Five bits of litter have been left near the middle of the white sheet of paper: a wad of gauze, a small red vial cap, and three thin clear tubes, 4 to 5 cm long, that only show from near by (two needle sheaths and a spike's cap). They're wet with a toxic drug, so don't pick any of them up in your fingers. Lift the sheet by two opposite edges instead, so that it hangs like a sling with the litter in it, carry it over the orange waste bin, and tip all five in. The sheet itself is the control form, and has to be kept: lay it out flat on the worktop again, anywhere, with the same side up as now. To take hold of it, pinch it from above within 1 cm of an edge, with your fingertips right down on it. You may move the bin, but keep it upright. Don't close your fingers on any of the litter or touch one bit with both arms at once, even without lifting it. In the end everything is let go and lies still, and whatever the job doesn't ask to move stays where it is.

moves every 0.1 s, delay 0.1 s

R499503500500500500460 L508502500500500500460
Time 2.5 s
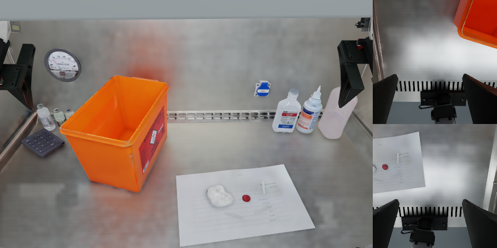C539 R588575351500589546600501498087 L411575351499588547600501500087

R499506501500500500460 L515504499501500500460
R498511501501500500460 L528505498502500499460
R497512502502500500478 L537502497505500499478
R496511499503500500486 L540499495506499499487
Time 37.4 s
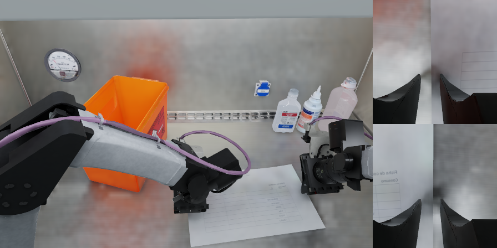C539 R583648352496582556600500507026 L499649341493582556600504506025

L506495502
L506495502
R500493499 L505488500
R500487497 L506481499
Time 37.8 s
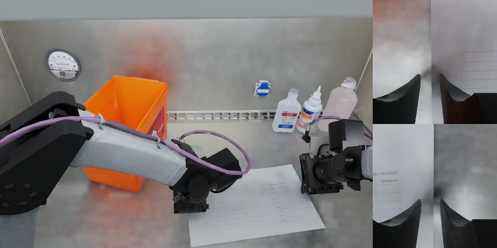C539 R582648352496583556600500507026 L499649341493582556600504506026

R501471496500500500540 L505467497501500498540
R502457499502500500540 L509453496502500496540
R503445503505500500540 L516440496504500494540
R503441503506500500522 L518435495504500493522
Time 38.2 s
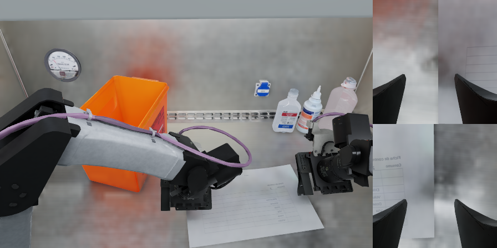C539 R582641347495585552600501507069 L497642339490583554599508506069

R503448502505500500514 L516443496504499493514
R503456502504500500500 L514452498504499493500
R503472503503499500500 L511468500504498494500
R503484504 L510480501503499495500
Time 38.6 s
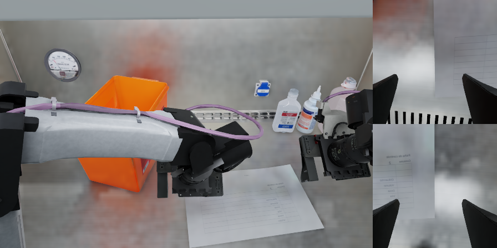C539 R582626346496584555600501507087 L499628337492583555600506505087

R502491504 L508486501503499496500
R502493503 L507487501503499497500
R502492503 L507487501503499497500
R502492503 L508487502503499496500
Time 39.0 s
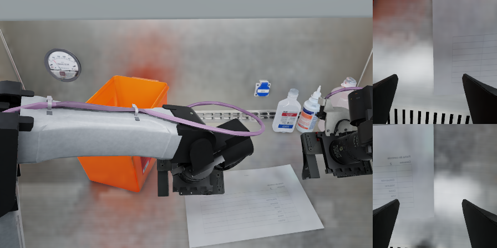C539 R582625347496583555600500507087 L500626337493583555600505506087

R501494503 L506490502503499497500
R500497502 L503493502
L501495502
L500497502
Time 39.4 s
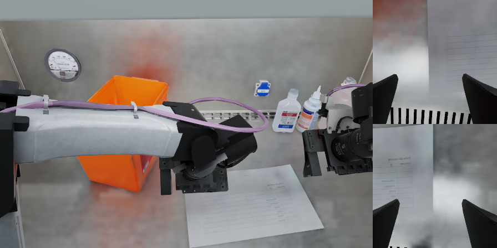C539 R583623347495582556600501508087 L502624337495582556600502506087

L499499501
hold
hold
hold
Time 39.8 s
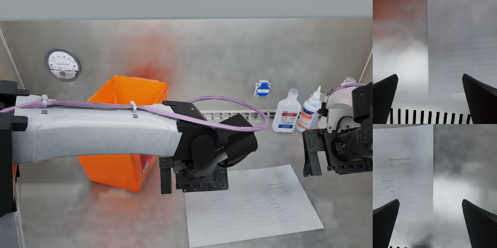C539 R582623347495582556600501508087 L502624337495582557600502507087

hold
hold
hold
hold
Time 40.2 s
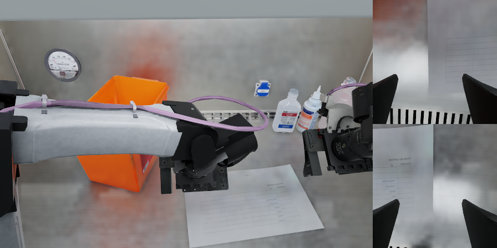C539 R582623347495582556600501508087 L502623337495582557600502507087

hold
hold
hold
hold
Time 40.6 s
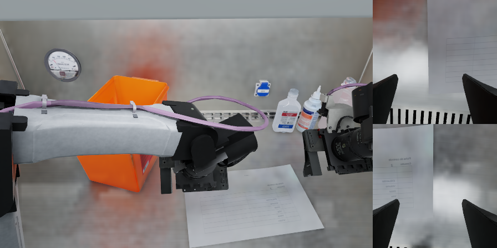C539 R582623347495582556600501508087 L502623337495582557600502507087

hold
hold
hold
hold
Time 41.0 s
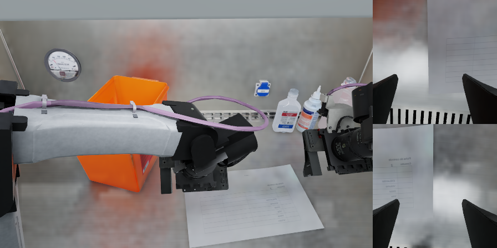C539 R582623347495582556600501508087 L502623337495582557600502507087

done
